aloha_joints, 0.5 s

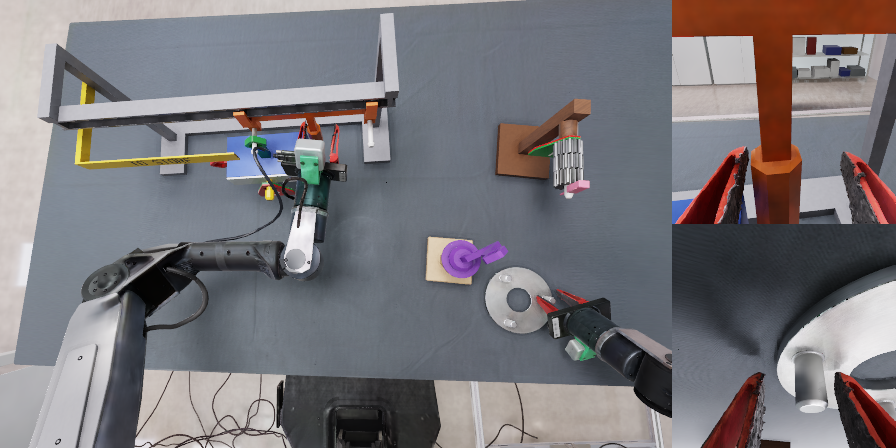R joints -13 91 -40 -77 -46 -112, 246 -403 30, 43 11 -90, -28 96 -2, 35. L joints -8 159 -68 122 84 -88, 548 52 196, 99 -13 -6, -13 -99 -3, 50. Camera 304 -8 717, 15 7 -99, -2 -100 -7
[-0.133, 2.772, -1.191, 2.127, 1.458, -1.537, 0.51, -0.220, 1.589, -0.702, -1.351, -0.797, -1.955, 0.36]

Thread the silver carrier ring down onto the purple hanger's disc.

[-0.133, 2.772, -1.191, 2.127, 1.458, -1.537, 0.51, -0.227, 1.596, -0.698, -1.358, -0.807, -1.948, 0.32]
